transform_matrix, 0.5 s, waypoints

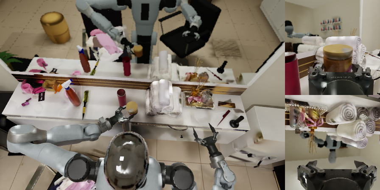R 305 -394 224, 94 34 4, -34 94 -4, 102. L 418 35 160, 63 -77 -9, -77 -64 -2, 75. Camera -103 -40 1176, 53 1 -85, 6 -100 2
right matrix: 0.046 -0.336 0.941 0.305 -0.022 0.941 0.337 -0.394 -0.999 -0.036 0.036 0.224; gripper: 0.102
left matrix: 0.039 -0.772 0.635 0.418 -0.083 -0.635 -0.768 0.035 0.996 -0.023 -0.089 0.160; gripper: 0.075

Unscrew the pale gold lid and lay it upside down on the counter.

right matrix: 0.046 -0.335 0.941 0.305 -0.022 0.941 0.337 -0.394 -0.999 -0.037 0.036 0.224
left matrix: 0.140 -0.809 0.571 0.367 -0.097 -0.585 -0.805 0.018 0.985 0.058 -0.160 0.088; gripper: 0.034
